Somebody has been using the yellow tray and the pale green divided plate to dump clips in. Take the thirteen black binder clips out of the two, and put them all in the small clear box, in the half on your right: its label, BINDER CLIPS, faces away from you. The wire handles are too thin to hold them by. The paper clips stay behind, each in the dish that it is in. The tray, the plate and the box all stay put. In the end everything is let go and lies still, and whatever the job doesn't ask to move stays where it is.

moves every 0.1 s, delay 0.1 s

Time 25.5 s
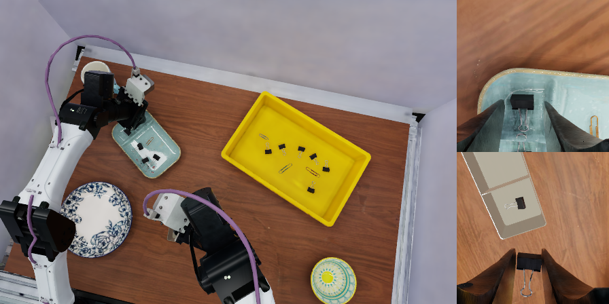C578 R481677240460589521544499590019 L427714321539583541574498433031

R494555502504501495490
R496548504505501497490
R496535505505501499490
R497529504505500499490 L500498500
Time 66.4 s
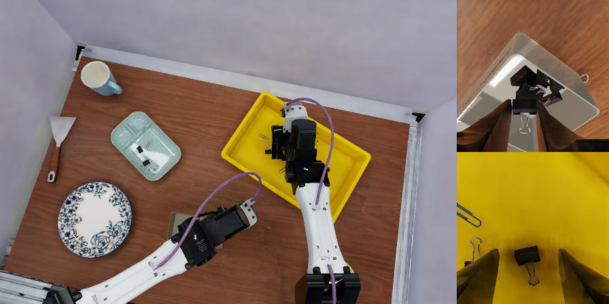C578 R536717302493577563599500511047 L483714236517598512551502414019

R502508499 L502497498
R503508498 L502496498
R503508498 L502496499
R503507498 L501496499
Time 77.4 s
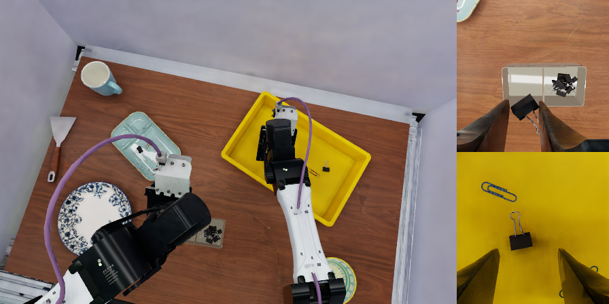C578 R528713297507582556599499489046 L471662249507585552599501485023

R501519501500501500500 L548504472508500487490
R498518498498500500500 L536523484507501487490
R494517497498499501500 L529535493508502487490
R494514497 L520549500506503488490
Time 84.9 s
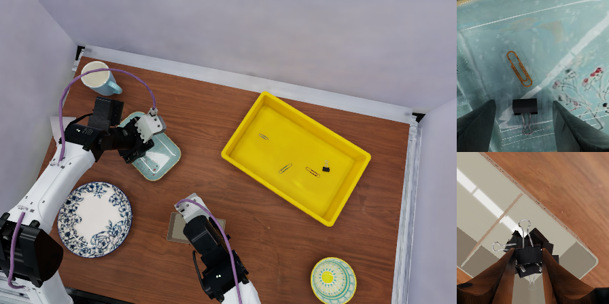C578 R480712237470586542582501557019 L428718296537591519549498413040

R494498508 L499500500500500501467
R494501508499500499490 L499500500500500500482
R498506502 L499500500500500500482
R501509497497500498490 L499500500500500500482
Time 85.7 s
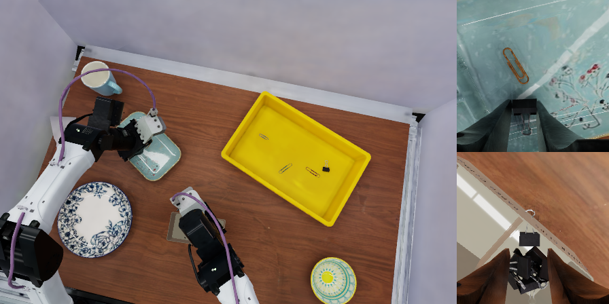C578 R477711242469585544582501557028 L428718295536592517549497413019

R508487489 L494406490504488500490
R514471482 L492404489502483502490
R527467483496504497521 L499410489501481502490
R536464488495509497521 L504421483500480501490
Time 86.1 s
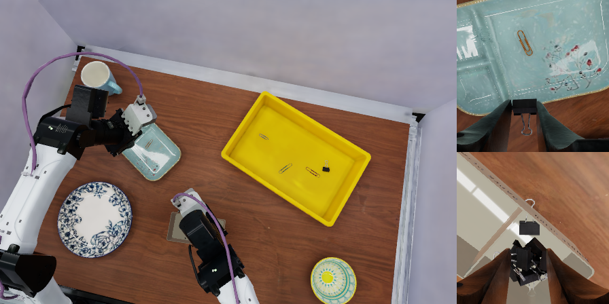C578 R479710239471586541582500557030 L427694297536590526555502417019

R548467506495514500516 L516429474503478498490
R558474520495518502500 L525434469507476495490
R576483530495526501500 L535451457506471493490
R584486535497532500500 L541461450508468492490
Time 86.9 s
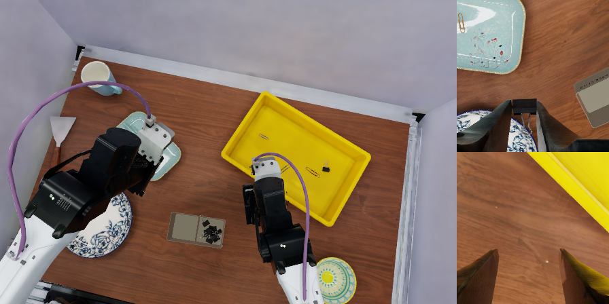C578 R520696257494588547599500512047 L452672269527587542582503443019

R586510527490539499500 L555532459507465489490
R584508527491538499500 L552538462508467489490
R579513529494534500500 L549539466509471490490
R576518531495531500500 L548540469509474491490
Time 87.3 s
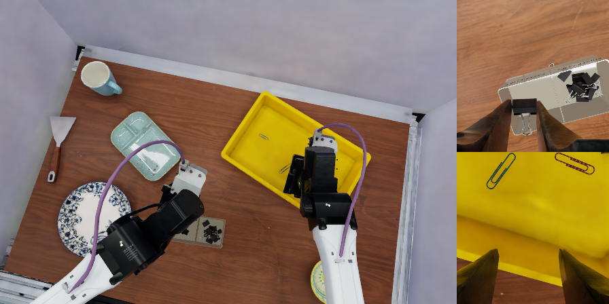C578 R547698271512590542597499474047 L470686249519587546592501461019

R565528529498524500500 L542543480507480494490
R556534529501519500500 L536549489504486498490
R538538517501511500500 L522544502503491500490
R525536513502506501500 L511534512503494500490
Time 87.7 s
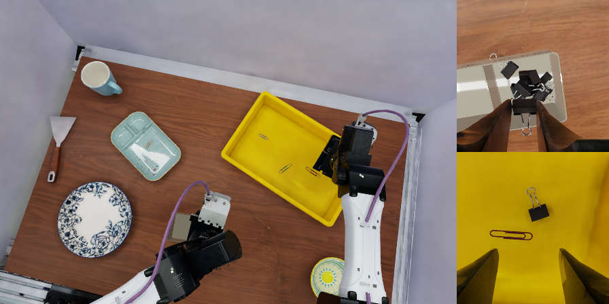C578 R568706282522590537588499452047 L484701238516586549595500470019

R512528508502503500500 L502522515503495500490
R507526503501502501500 L499516515503496500490
R504526497 L497513512502496500490
R503526494497502501500 L494513509501496501490
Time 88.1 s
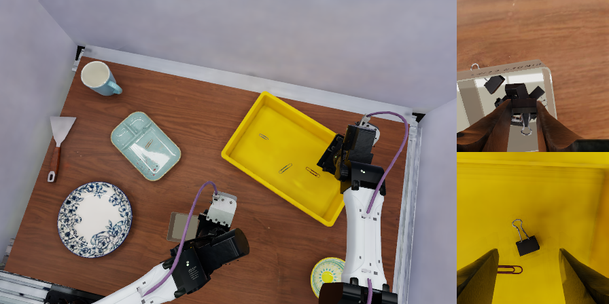C578 R572713285523589538586499450047 L487709238515586549596500471019

R498523494497501502500 L494510507501496501490
R494519494497500503500 L495506507501496501490
R496516494497500503500 L496504507501496500490
R497514494497500503500 L495503507501497500490
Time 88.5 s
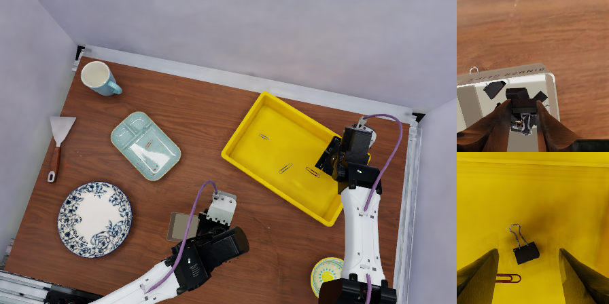C578 R572717284523590537586499450047 L486711239514586549596501472019

R497512495498500503500 L495503507501497500490
R498511495498500502500 L495503507502497500490
R498510495498501502500 L495502507502497501490
R498510495498501502500 L497501505502497501490
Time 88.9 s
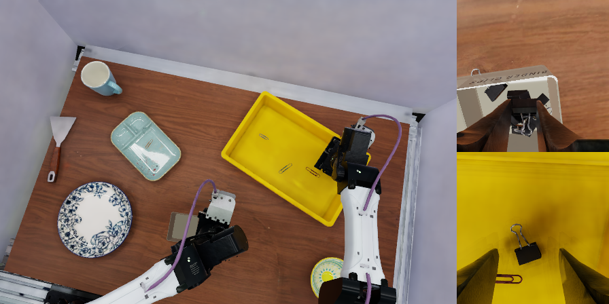C578 R572718284522590537587499450047 L486712239514586548596500472019

R498509495 L498499504
R499506496 L499499503
R500504498 L499499503
L500499502
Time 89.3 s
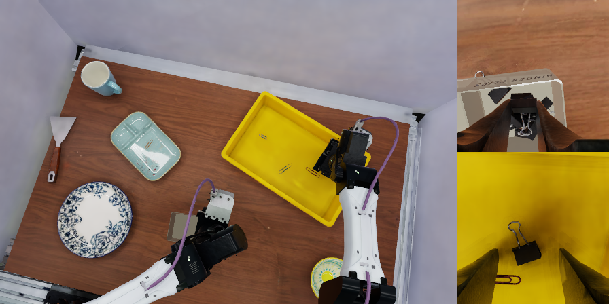C578 R571720283521591535587499450047 L485712240512586550597501474019

hold
hold
L501498500
L501498500
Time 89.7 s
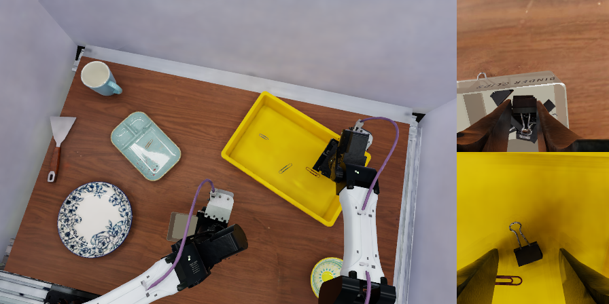C578 R571720283521591536586500450047 L485713240511586550597502475019

L501497500
L501498500
L501498500
R500500500499500500460 L501498500499501499514
R500500500499500500460 L501497500499501499512
R500500500499500500463 L501497499499501499511
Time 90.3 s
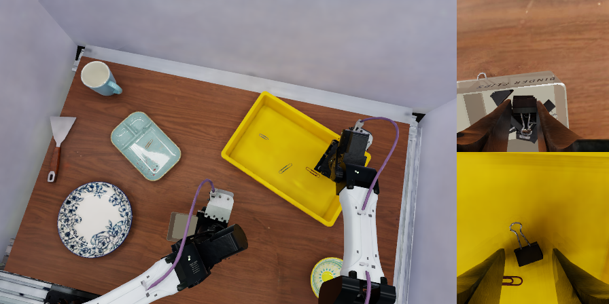C578 R571720283521591536586500450029 L485713241511586550597502475024

R501499500499500500479 L501497499
R501499499499500500479 L496480494501500499500
R500499499500500500479 L490463489502500498500
R498489494497500500490 L478454489503503498515
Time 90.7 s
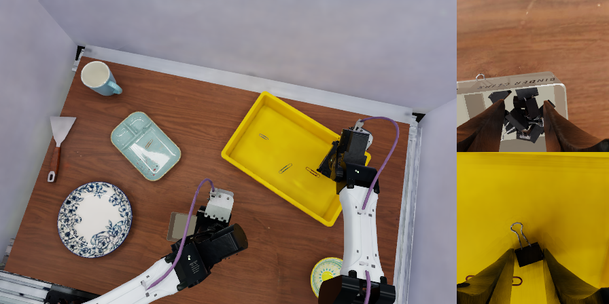C578 R571720283521591535586500450022 L485712240511586550597502475030

R497479487495500501490 L470447491504507497515
R492461486495500501490 L456451494504512496511
R487445487 L441464494503516499500
R474429482500499499490 L429473497503518501500
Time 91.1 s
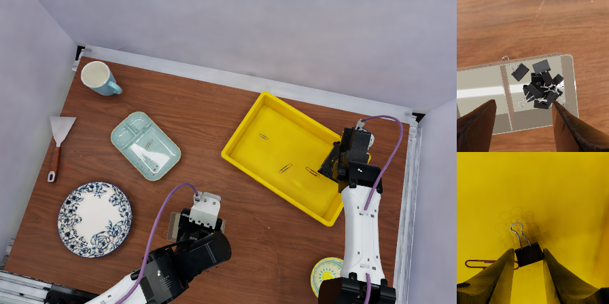C578 R570716281520593531586499449022 L476696239518583553596498471045

R462420476502499497490 L428472499505520500500
R442428467502496497490 L429469499507522498500
R431432465503495498490 L428468498507523497500
R423449460502493499490 L432470499507521497500
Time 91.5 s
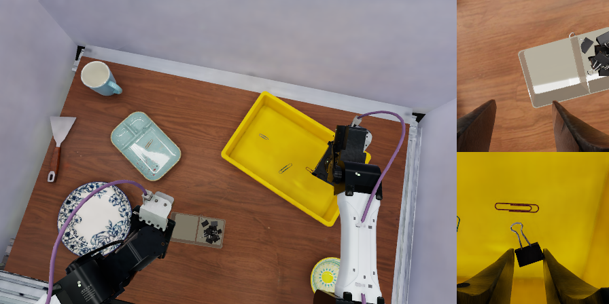C578 R559700276519593531588498452022 L451686240525580554592498460045

R422468458500493500490 L435473498506518498500
R422484452497493501490 L450485501504511501500
R422489450496493501490 L462495504501504502500
R422492450496493501490 L483506501499504503500
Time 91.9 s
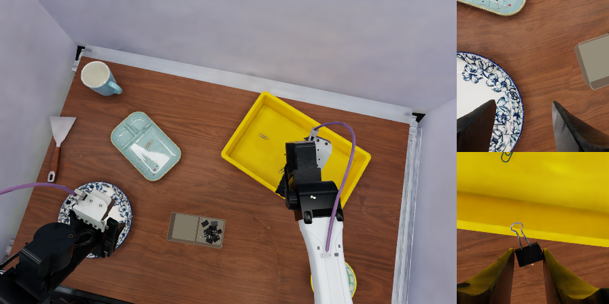C578 R533694264515594529593498462022 L429674244531573561590499456045

R422493451496494501490 L496508498498504502500
R422493453497494501490 L504507496498506501500
R423493456499495501490 L505506496499505500500
R428500462502496502490 L506506497499505500500
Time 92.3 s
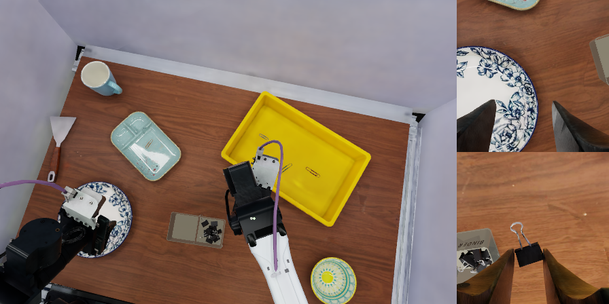C578 R506695250510597524596497473022 L425674245529574561590501456045

R432508468504497503490 L505505497499504499500
R448520475504498503490 L505505498499504499500
R459528484506499503490 L504505498499503499500
R476530490505500501490 L503504499
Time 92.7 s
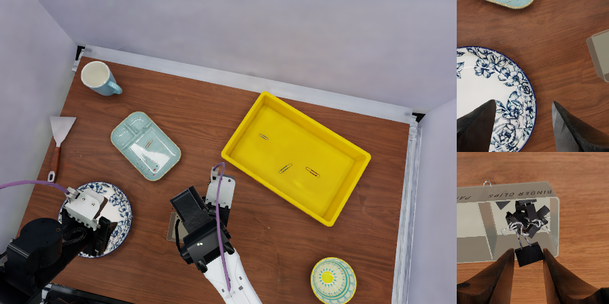C578 R484700239506597524598499481022 L426675244531575559589500454045

R487527493504501500490 L502501501
R494519496504501500490 L502499502
R498516497503501499490 L501498502
R500512495501499499490 L501498502
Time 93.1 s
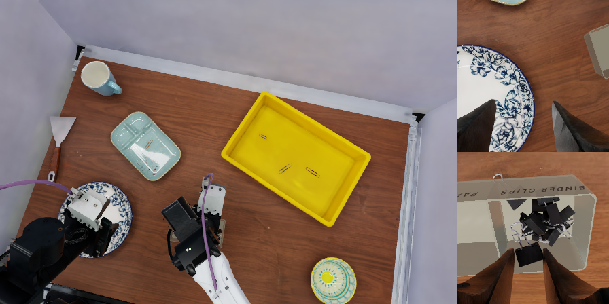C578 R480709235505597523598499481022 L426676244532575558588500453045

R499509493499498500490
R499506494
R499504494
R499503495
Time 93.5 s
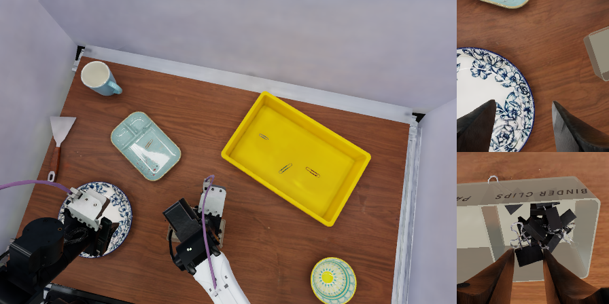C578 R480712235505597523598499481022 L426675244532574559588500453045

R499503495
R499503495
R499502495
R499502495
R499500497
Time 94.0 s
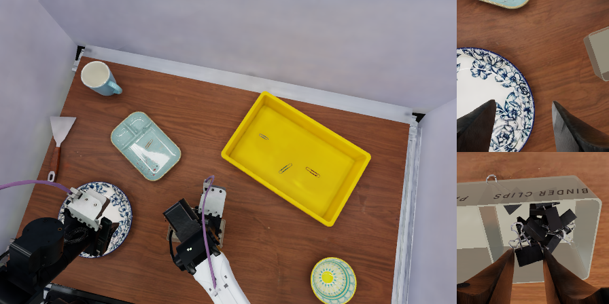C578 R480713234505597522598499481022 L426675244532574559588500453045

R499499498
R500497500
R500497501
R500497501
R500497501
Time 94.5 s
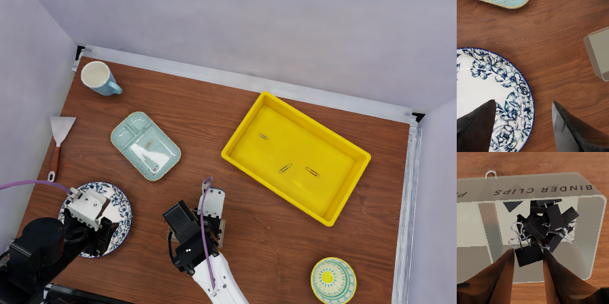C578 R480713233505597522598499482022 L426675244532574559588500453045

R500497501
R500497501
R500497501
R500497500
R500497501501501501514
R500497501501501501509
R500496501501501500508
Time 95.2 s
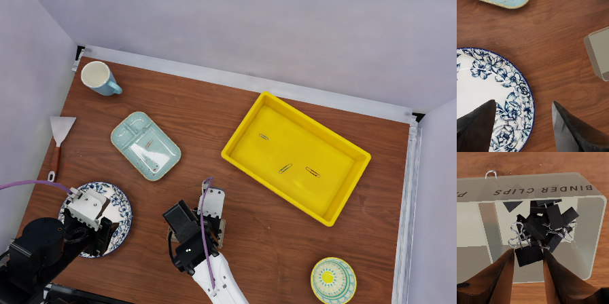C578 R480713233505597522598499483027 L426675244532574559588500453045

R500496500
R507486501499499499500
R513476501498498498500
R527455510506496499514
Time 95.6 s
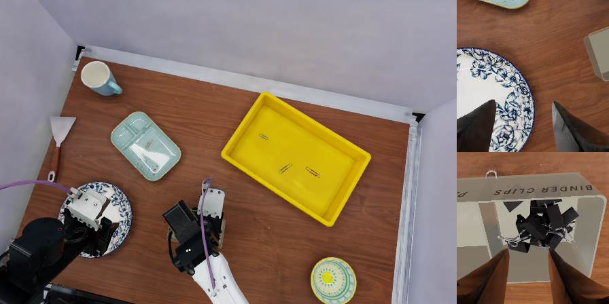C578 R480713233506597522599498483030 L426675244532574559588500453045

R538437520515495500514
R556436520521493500511
R569445515523492497500
R576463507522490494500
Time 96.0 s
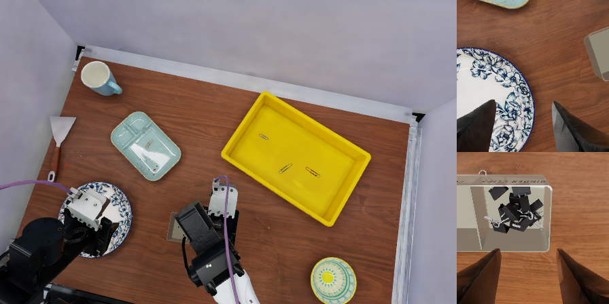C578 R490695236501594534599503487044 L426675244532574559588500453045

R574472506522488492500
R569472504522485496500
R563467503523481499500
R562465502522483501500
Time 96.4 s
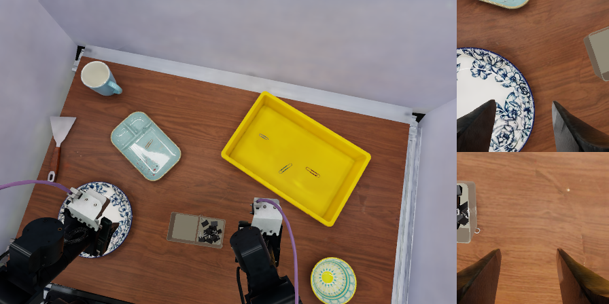C578 R515685233501586552600502496044 L426675244532574559588500453045

R561466501520485500500
R552478504513493498500
R543490506506499497500
R522500509
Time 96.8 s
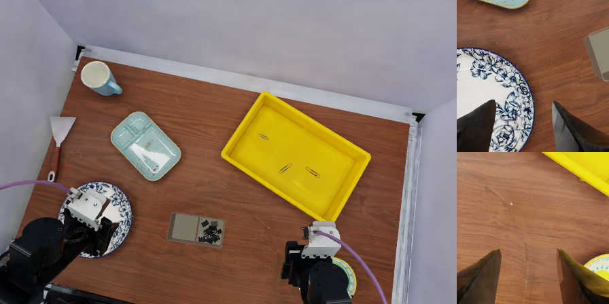C578 R536674230499574567600502500044 L426675244532574559588500453045

R508505509
R501506509
R500505509
R500505509
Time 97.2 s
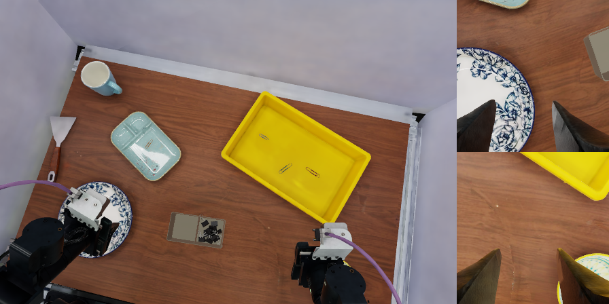C578 R540674230500574568600500500044 L426675244532574559588500453045

R500505508
R500501507
R501498505
R501497503
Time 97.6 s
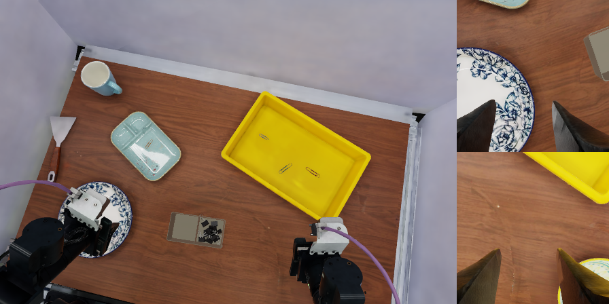C578 R539676232498575566600500502044 L426675244532574559588500453045

R501498501
hold
hold
hold
